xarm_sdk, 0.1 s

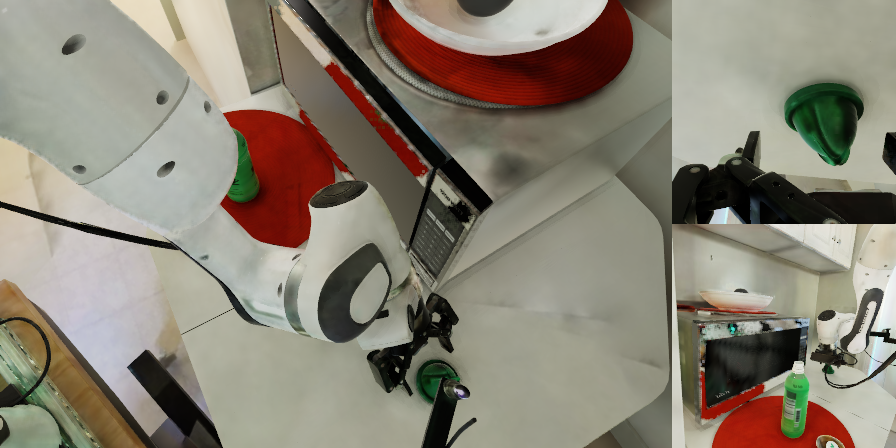R 472 -380 46, -8 -58 -81, 99 -13 0, 83. Camera 310 -344 737, 34 30 -89, 64 -77 -1
arm.set_servo_cartesian([472.4, -380.0, 46.2, -179.9, 35.9, 82.4])
arm.set_gripper_position(850)

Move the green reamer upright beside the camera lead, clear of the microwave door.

arm.set_servo_cartesian([476.5, -399.2, 19.4, -180.0, 36.2, 82.7])
